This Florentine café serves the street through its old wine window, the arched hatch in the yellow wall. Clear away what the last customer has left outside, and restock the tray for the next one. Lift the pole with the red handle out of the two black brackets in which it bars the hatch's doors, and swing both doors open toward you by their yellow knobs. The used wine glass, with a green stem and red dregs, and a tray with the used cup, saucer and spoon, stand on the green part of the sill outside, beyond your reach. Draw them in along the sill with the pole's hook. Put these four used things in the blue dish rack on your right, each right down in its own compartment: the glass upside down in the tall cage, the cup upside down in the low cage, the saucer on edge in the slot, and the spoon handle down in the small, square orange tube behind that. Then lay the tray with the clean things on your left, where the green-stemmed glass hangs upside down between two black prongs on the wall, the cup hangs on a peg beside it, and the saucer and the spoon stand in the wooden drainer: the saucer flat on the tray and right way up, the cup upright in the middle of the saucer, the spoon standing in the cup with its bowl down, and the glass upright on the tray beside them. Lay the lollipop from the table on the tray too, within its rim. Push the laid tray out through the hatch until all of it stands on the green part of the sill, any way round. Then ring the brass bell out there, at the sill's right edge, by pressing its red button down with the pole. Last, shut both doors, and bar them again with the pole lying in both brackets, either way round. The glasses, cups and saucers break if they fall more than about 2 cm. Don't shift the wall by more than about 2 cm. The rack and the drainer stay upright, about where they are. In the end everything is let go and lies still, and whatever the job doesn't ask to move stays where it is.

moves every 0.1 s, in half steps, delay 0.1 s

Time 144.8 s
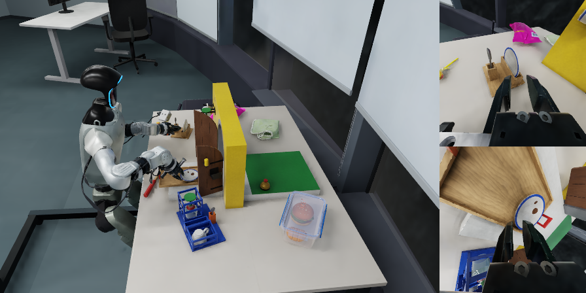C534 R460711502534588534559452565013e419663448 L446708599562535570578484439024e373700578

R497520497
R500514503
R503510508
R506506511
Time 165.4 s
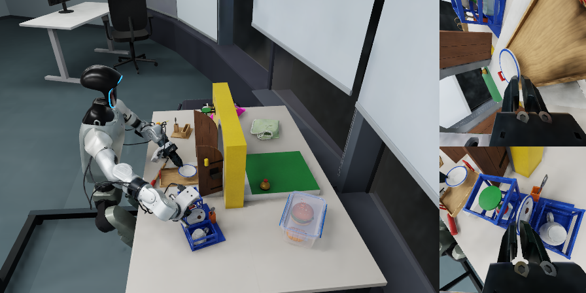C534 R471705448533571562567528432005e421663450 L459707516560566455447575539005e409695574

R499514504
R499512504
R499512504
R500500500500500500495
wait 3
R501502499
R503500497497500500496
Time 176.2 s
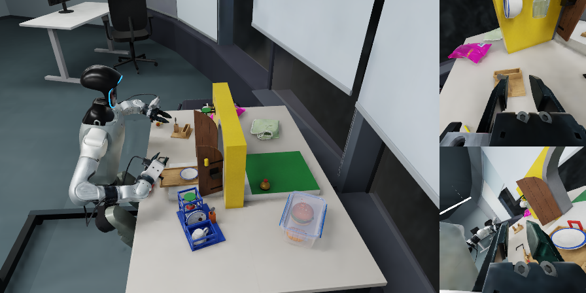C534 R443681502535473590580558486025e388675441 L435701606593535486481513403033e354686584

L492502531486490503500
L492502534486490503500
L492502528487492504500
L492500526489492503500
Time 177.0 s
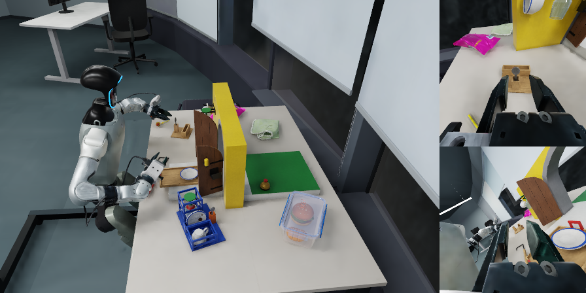C534 R443681502535473590580558486025e388675441 L435702614593536490489502401033e357686587

L493498513496496501500
L493498507
L494498506
L494496506
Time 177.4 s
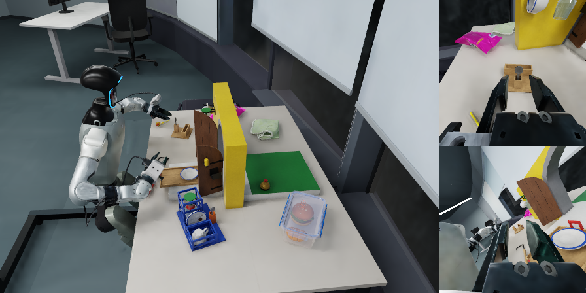C534 R443681502535473590580558486025e388675441 L435702615593536491490501401033e357685587

L494496506
L496498504
hold
hold
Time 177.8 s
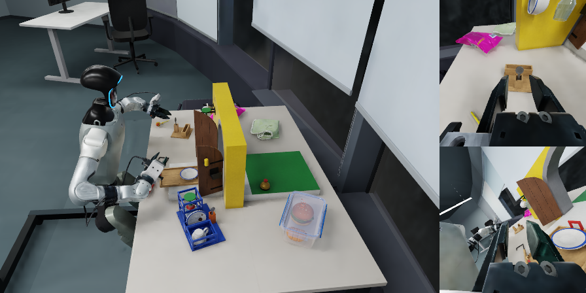C534 R443681502535473590580558486025e388675441 L434702615593536491490500401033e357685587

hold
L511508497500506503500
L521512493501510504500
L525518491503512506500
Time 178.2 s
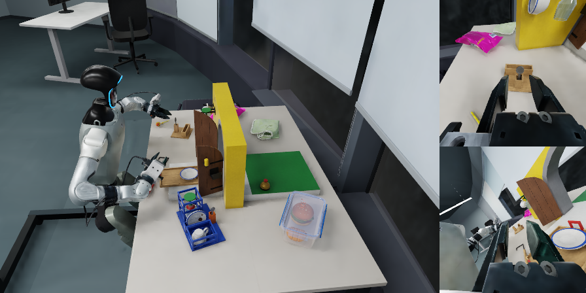C534 R443681502535473590580558486025e388675441 L436702615592537488488500401033e358685588

L518518493503508506500
L514516494501506504500
L514512494503506503500
L516510496503506503500
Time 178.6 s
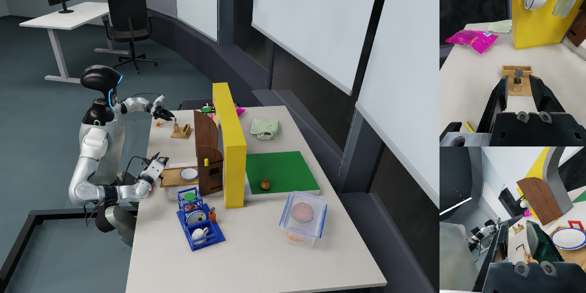C534 R443681502535473590580558486025e388675441 L439704614591538485484499401033e361685590

L513508496
L513510496
L514510497
L513508498
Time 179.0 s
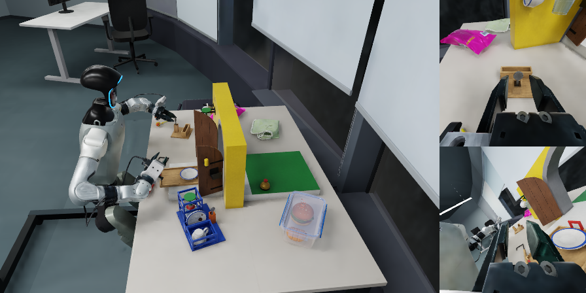C534 R443681502535473590580558486025e388675441 L441706613591539483482499402033e363685590

L507506499503500500466
L504502499503500500466
L504500499503502500480
L503500497503502500484
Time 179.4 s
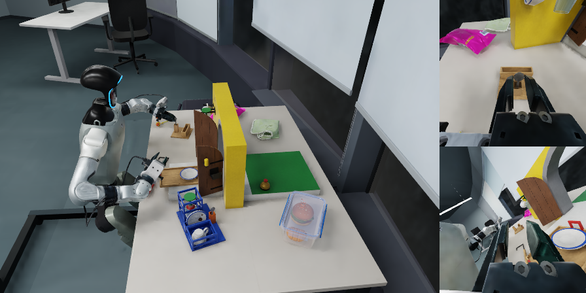C534 R443681502535473590580558486025e388675441 L442706613591539484483499402017e363686591

L503500497503502500484
L501500499503500500484
hold
hold
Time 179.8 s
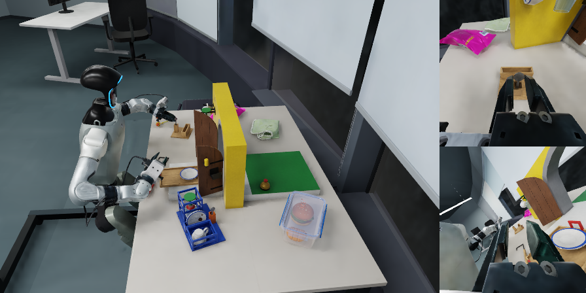C534 R443681502535473590580558486025e388675441 L442706613590539484482501402017e363686591

hold
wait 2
L500486500
L500472500
L501448501
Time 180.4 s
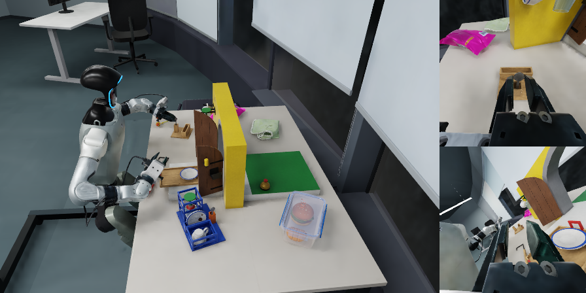C534 R443681502535473590580558486025e388675441 L442705613590541484482501402017e363685591

L503428500
L501428490493504496490
L500434480486508494490
L501458462474514492490
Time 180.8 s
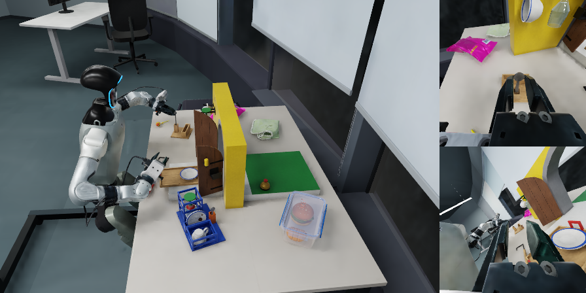C534 R443681502535473590580558486025e388675441 L442694612590539482481499402017e363682593

L502476446467518490490
L501488436460522489490
L502492432460524489490
L502492429459524490490
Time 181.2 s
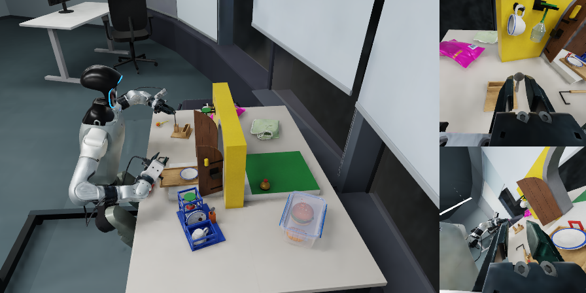C534 R443681502535473590580558486025e388675441 L442691602589529465469482407017e363683593

L504494428459524490490
L504490419459526490490
L505488412460526489490
L506486408462524490490
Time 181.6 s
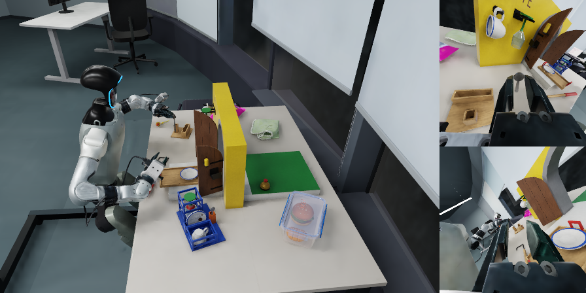C534 R443681502535473590580558486025e388675441 L443691590584514448456464418017e365687590

L506486405463524492490
L506486422472520495490
L506486422474520495490
L506484419474518495490
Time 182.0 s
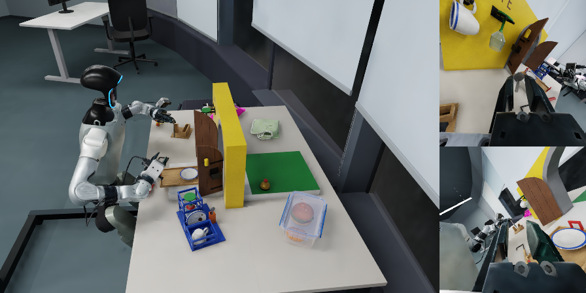C534 R443681502535473590580558486025e388675441 L445689576578501438445453430017e367692587

L508482412472520495490
L506480411470520496490
L508478409469522495490
L504482425472520495490
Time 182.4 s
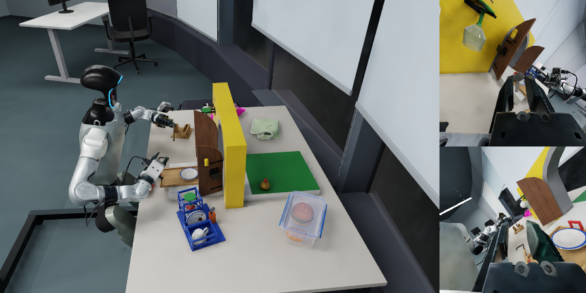C534 R443681502535473590580558486025e388675441 L447686562572488432438445444017e370696583

L504480422470520493490
L504478419466522495490
L504480433472518495490
L502480432470520493490
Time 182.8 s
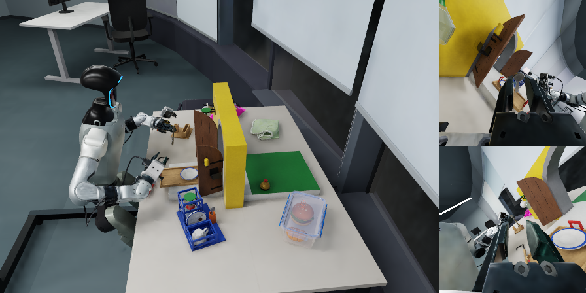C534 R443681502535473590580558486025e388675441 L448683551565474428431440460017e374701577

L502476424466520492490
L501480439473518493490
L502484438474518495490
L505482432470520493490
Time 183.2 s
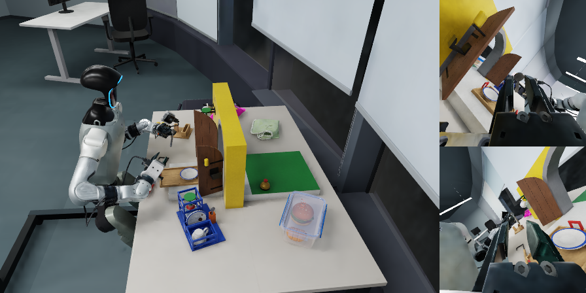C534 R443681502535473590580558486025e388675441 L449680542558461428426437474017e378704571

L502484441473518493490
L500486443476518496490
L498486445477516495490
L501480442473518493490
